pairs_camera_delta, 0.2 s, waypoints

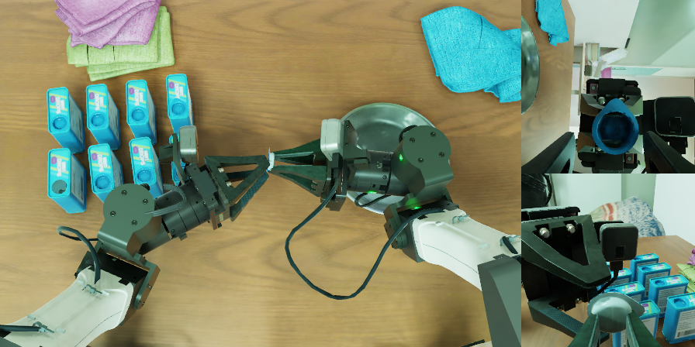R 24 -14 741, -99 -10 2, 10 -94 34, 16. L -2 -4 737, 87 -45 19, 3 -35 -94, 43. Camera 915, 2 -33 -94

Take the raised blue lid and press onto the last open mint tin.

R: grip=-16 | L: position x=+2 y=-8 z=-1 rotation rx=+0.0 ry=-0.1 rz=-0.4 grip=+1
